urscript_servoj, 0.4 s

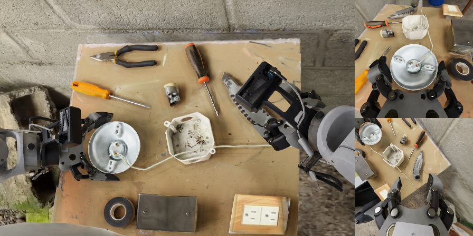R joints -55 -20 28 -114 -36 -8 26, 370 -163 143, 40 58 -71, 82 -57 0, 67. L joints 67 -48 -34 -67 84 -37 34, 323 137 30, 20 -89 -40, -98 -22 0, 115. Camera 106 -192 956, 29 22 -93, 9 -98 -20
servoj([-0.9524, -0.3514, 0.4925, -1.9973, -0.6276, -0.1433, 0.4491]) # right
rq_move(113) # right
servoj([1.1668, -0.8354, -0.5915, -1.1735, 1.4739, -0.6429, 0.5947]) # left
rq_move(13) # left

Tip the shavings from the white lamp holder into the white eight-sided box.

servoj([-0.9261, -0.3951, 0.4789, -1.9733, -0.6756, -0.2136, 0.5038]) # right
rq_move(143) # right
servoj([1.1668, -0.8347, -0.5918, -1.1735, 1.4739, -0.6441, 0.5947]) # left
rq_move(25) # left
